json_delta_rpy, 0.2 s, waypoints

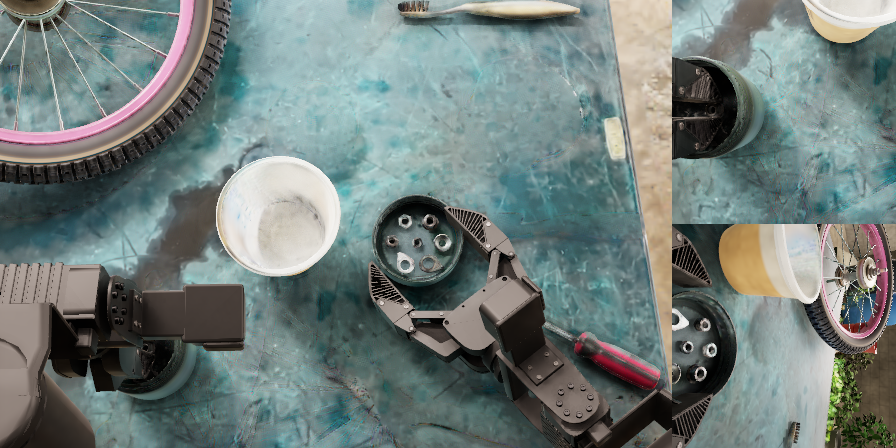R 382 -115 17, 84 41 -35, 44 -90 0, 91. L 310 161 59, 3 -1 -100, -99 16 -3, 15. Camera 149 -30 871, 29 -1 -96, -18 -98 -4

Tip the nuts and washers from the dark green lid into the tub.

{"right": {"position": {"x": 0.6, "y": -0.5, "z": 14.0}, "rotation": {"roll": 0.0, "pitch": -0.4, "yaw": 0.0}, "grip": 0.78}, "left": {"position": {"x": 4.2, "y": -3.8, "z": 28.6}, "rotation": {"roll": -0.1, "pitch": -0.5, "yaw": -0.1}, "grip": 0.08}}
